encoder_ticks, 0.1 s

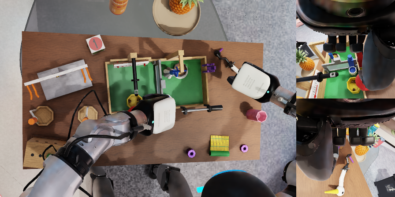R joints -100 -78 46 47 -99 -62 -38, 343 -250 245, 29 -14 -95, -41 -91 0, 13, tips -30 -83 201, -27 -112 212, -11 -72 124, 12 -75 124, 33 -86 130. L joints -126 83 -96 -10 29 -33 -2, 235 72 310, -1 6 -100, 5 -100 -6, 23, tips 3 82 198, 4 123 206, 10 76 122, 32 81 120, 54 87 122. Camera 314 189 1016, -4 -18 -98, 3 -98 18
916,1157,2567,2584,922,1339,1611,13,-30,-83,201,-27,-112,212,-11,-72,124,12,-75,124,33,-86,130,618,2988,960,1930,2383,1669,2028,23,3,82,198,4,123,206,10,76,122,32,81,120,54,87,122

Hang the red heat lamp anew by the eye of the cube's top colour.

916,1157,2567,2584,922,1339,1611,0,-30,-83,201,-27,-111,211,-11,-72,124,12,-75,124,33,-86,130,636,2974,961,2002,2426,1660,2106,0,3,81,199,4,123,206,10,76,122,32,81,120,54,87,122
